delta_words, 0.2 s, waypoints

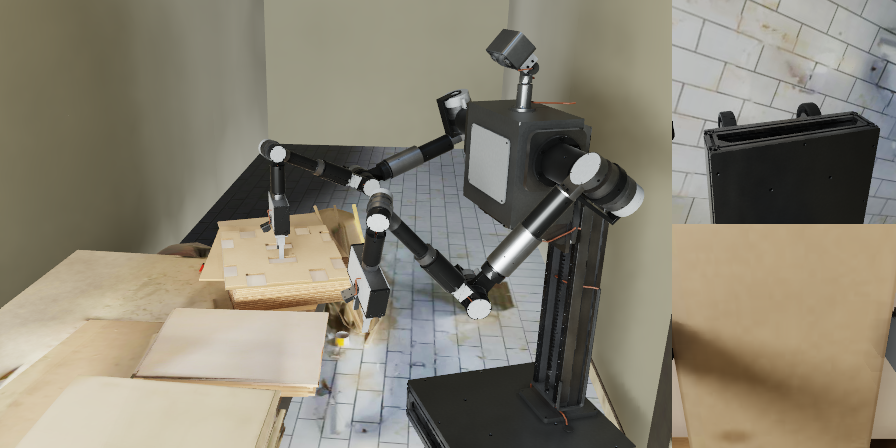R -163 767 1876, 0 100 0, -19 0 98, 59. L 58 757 1445, -10 94 34, -27 -35 90, 63. Base. Camera 913, 0 34 94, 100 0 0

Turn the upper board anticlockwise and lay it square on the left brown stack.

R right 2 up 8 away 2 tipright 1 close 19 L left 34 up 4 away 41 tipaway 7 tipleft 2 close 7 B500500500
